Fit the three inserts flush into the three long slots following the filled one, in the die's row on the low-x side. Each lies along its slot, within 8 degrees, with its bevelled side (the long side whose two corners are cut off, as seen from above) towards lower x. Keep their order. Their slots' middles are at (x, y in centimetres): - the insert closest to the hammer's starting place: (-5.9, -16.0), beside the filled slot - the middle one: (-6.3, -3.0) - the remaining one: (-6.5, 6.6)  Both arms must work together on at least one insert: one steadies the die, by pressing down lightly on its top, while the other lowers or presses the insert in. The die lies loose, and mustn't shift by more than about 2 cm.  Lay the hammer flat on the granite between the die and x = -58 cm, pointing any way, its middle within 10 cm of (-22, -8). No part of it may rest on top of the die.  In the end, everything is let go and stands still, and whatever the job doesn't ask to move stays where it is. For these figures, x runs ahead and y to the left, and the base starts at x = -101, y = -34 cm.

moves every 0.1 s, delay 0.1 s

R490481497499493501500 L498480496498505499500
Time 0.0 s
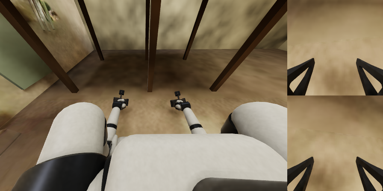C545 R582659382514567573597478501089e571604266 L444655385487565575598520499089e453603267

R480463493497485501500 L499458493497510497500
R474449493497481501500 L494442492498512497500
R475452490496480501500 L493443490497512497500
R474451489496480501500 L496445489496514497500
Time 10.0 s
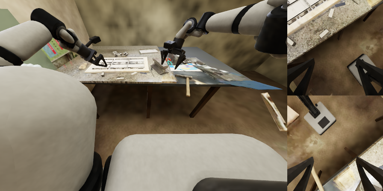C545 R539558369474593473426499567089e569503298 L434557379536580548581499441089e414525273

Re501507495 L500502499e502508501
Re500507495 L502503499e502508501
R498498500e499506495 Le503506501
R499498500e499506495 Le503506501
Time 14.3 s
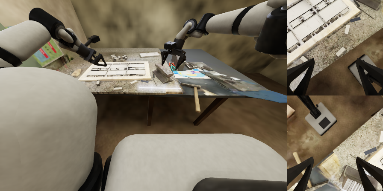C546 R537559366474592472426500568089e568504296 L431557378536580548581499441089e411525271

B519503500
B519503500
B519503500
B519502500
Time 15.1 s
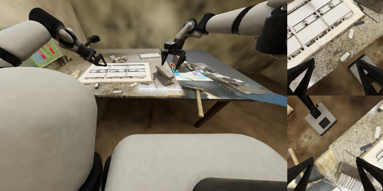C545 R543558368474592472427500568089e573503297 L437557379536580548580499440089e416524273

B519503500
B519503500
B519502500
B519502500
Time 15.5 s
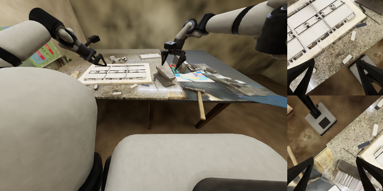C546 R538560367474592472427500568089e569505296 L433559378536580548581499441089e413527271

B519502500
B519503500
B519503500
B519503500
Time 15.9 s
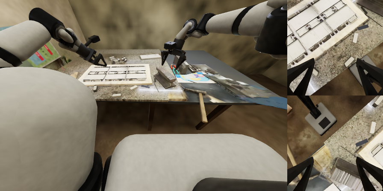C546 R540560368474592472427500568089e571505297 L434558379536580548580499440089e414526273

B519502500
B519502500
B519502500
B519502500
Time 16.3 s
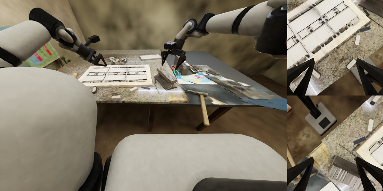C546 R538559368474592472426500568089e569504298 L432558379536580548581499441089e413526272

B519503500
B519503500
B519503500
B519502500
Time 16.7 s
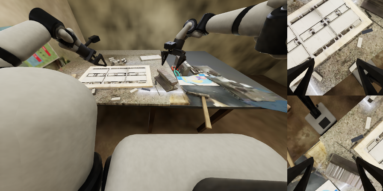C546 R537560367474592472427500568089e567505297 L431558379536580548580499441089e411526272

B519502500
B519502500
B519502500
B519503500
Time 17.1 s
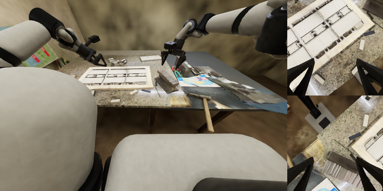C546 R536556369474592472426500568089e567501299 L430555380536580548581499441089e410523274

B519503500
B519503500
B519502500
B519502500
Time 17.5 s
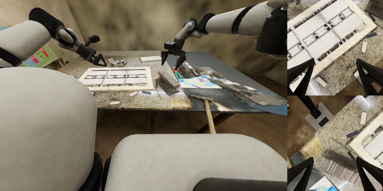C545 R535556367474592472426500567089e567501297 L430554378535580548581499442089e411522271

B519502500
B519502500
B519503500
B519503500
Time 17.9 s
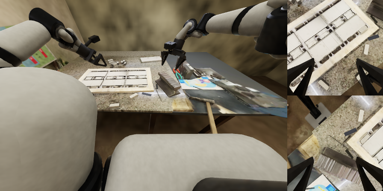C546 R538559366474592472426500567089e569504296 L432558377536580548581499441089e413525270

B519503500
B519502500
B519502500
B519502500
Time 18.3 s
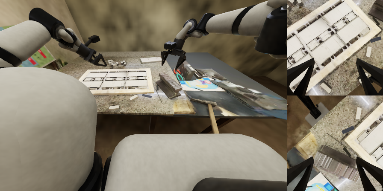C546 R537559368474592472426500568089e568504297 L431557379536580548581499441089e411525272

B519503500
B519503500
B519503500
B519502500
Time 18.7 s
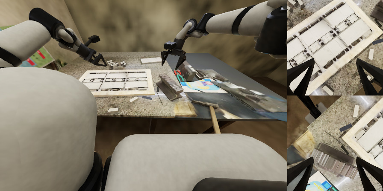C547 R540562370474592472426500567089e571507300 L434560380536580548581499441089e415528273

B519502500
B519502500
B519502500
B519503500
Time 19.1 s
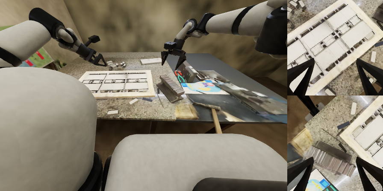C546 R540559366474592472427500568089e571504295 L434558378536580548580499440089e414526271

B514502500
B509502500
hold
hold
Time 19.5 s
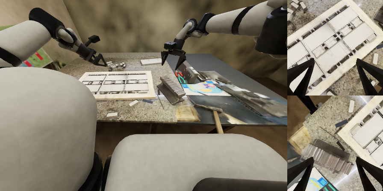C546 R539558367474592472427500568089e569503296 L433557378536580548580499441089e413525271

hold
hold
R495499499500504501460 L494500493497496501465
R490500498500508501460 L488500487495492503465
R484498497501511501460 L479499478493488505479
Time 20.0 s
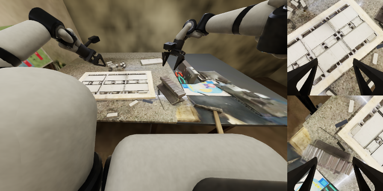C546 R541558362473592472428501570064e573502292 L435557372534581548583499444065e416524266

R482496497501512501460 L474497473492487505500
R485495498501510501463 L478498478494490504500
R486502498501510501480 L478498479495490504500
R484508498501512501500 L477501474493488503500
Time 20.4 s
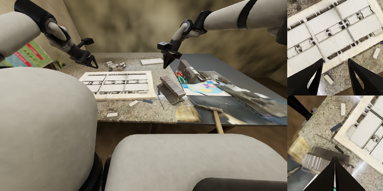C546 R534558361469592476439500580000e574497288 L427557363522587544590499457053e416520262

R486508497500509501500 L478502477493490503500
R487511498501508501500 L480511480493491503500
R487517499501510501500 L482521480493490502500
R486523497500510501500 L480528477492489502500e500492490
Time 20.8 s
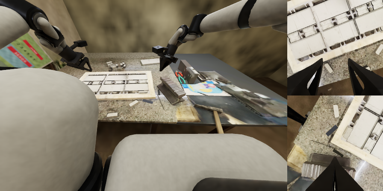C546 R529563360465592481451499587000e573495286 L420559355513591539595499470053e415517258

R491514499500506500500 L485518484495493502500e501491492
R492515499500506500500 L485514488496493502500
R489520499501509501500 L483515488496491502500
R488525497500510501500 L482526482493489501500
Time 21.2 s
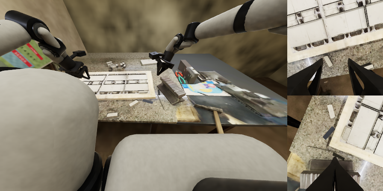C546 R526569359463592484459499591000e573495286 L416568349508594533598499478053e415516256

R488525497500510501500 L483534480491489501500
R489526498500511501500 L484532483492489501500
R492526497500510500500e504508506 L486528487493490501500
R493527498500510500500e505510507 L489530489493489500500
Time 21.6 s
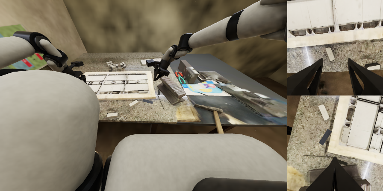C546 R521579358460591490473499596000e573496287 L409579342502597524600499494053e415517256

R492526500501510501500 L492532489492489499500
R496523501500510501500 L493529490493491499500
R497521499500508501500 L495524493494492499500e505503511
R497519499500507501500 L496520496495492499500e507500512
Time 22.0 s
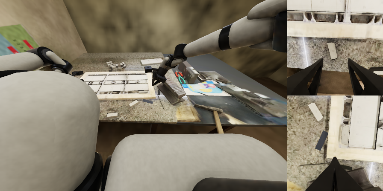C546 R519590358458591497488498599000e574500289 L404593336500599512600499510053e415522259

R498517499500506500500 L498512501497494500500
R499514499500505500500 L500504507500495500500
R498511499500504500500 L499508501498496499500
R499509499500503500500 L499509498497497499500
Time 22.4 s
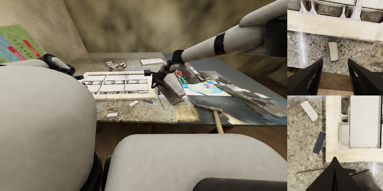C546 R518596358458591500496498600000e574503291 L403598336500600508598499518053e417523263

R499508499 L499508497497496499500e508495509
R500508499 L499508496496495499500e510493511
R500509500 L500503503498495499500
R501508501 L503498509499495499500
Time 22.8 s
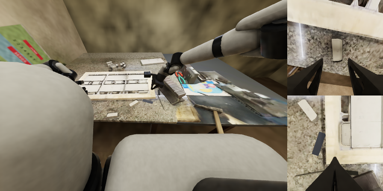C546 R518598357457591500497499600000e574504292 L402603333500600501597500525053e419523266

R501506501 L501503502498497500500
R502503502 L501502499
R501501503
R501500502
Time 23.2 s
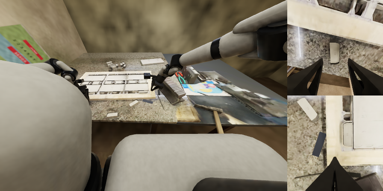C546 R517600357457590499497500600000e574505292 L403603335501600500596499528053e420523269

R501500502
R501500502
hold
hold
hold
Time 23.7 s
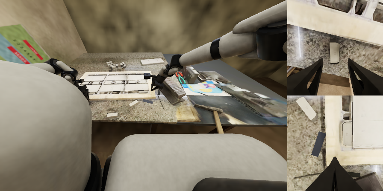C546 R518600357458591500498499600000e574505292 L403603335501600500596499528053e420523269

R500510500 L499506499
R500519499 L499510498
R501522497 L500512499
R500513497 L499508500e506496505
R499506500 L500508501e507494507
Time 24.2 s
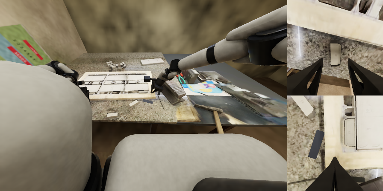C546 R518607357458591500498499600000e574508294 L403607334501600499596499529053e420524269

R500504501 L499505506
R500505501 L501503509
R500505500 L500506503
R500503500 L499505502e506496506
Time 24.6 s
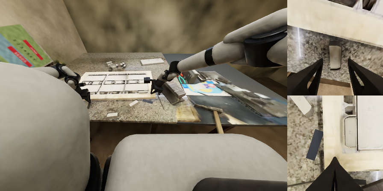C546 R518609357457590500498499600000e573510295 L403610334501600499596500528053e422523271

R500504499 L499505502e508495507
R501506500 L500503505
R501507500 L502498509502501500460
R501506500 L500500504501501500460
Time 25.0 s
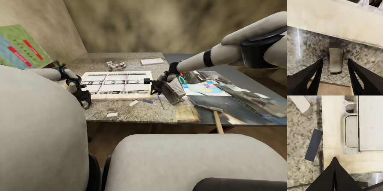C546 R517610357457590500498499600000e573511296 L403613333501600499596500528053e423523272

R500504499 L500499502501500499474
R500504499 L500498502501500499491e504496502
R501504499 L500498502501500500491e504496503
R501504499 L501498503501500500491
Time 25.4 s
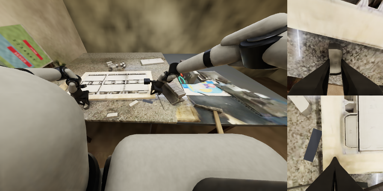C546 R517611357457590500498498600000e573511296 L402613333501600499596500528022e424523273

R501504499 L501499503
R501504499
R501504499
R501504499
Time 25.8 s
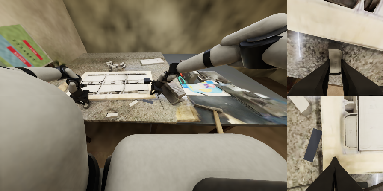C546 R517611357457590500498498600000e573511296 L403613334501600500596499528022e424522273

R501504499
R501504499
R501503499
R501503499
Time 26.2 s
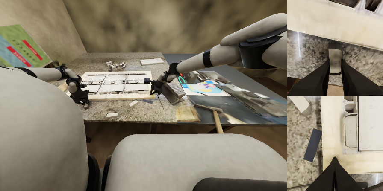C546 R517611357457590500498498600000e573511296 L403613334501600499596499528022e424522273

R501504499
R501504499
R501503499 L500490501
R501503499 L500480501500501500490
R501504498 L504472505500509500490
R501503499 L508471509500516500490
R501504499 L510479513500519500490
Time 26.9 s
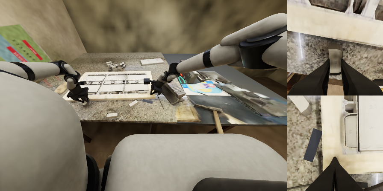C546 R517611357457590500498498600000e573511296 L404606336501600500598499520022e425519273

R501504498 L511489514499520500490
R501503499 L512497514499520500490e508496508
R501504499 L516500516499521500490e509495509
R501504499 L515497519501521501490
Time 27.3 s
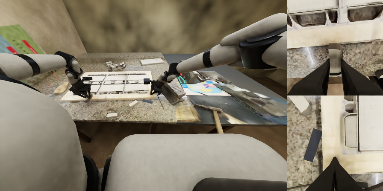C546 R517611357457590500498498600000e573511296 L407603341501600499600499492022e427517274

R501503498 L514496519501520500490
R502503499 L514498517500521500490
R501503499 L513499516500521501490
R501504498 L513498516500520500490
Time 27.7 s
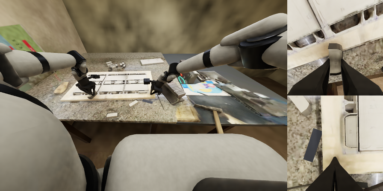C546 R517611357457590500497498600000e573511296 L412602348501600499593499464022e430516277

R502503499 L513498516500520500490
R501503499 L511499514500521500490
R501503499 L509499513500520501490
R501504499 L507499511500519501490
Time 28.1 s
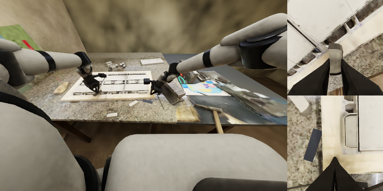C546 R517611357457590500497498600000e573511296 L417602354501600499578499438022e431515278

R501504499 L507498511501520500490
R502503499 L505498509501520500490
R502503499 L503499508500519501490
R502503499 L502500506500519501490
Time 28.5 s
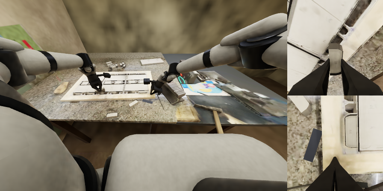C546 R517611357457590500497498600000e573511296 L420602359501600500559499419022e432515279

R502504499 L502502505500519501490
R501504499 L502504503500518500490
R502504498 L499506502500516500490
R502503499 L499506501499512500490
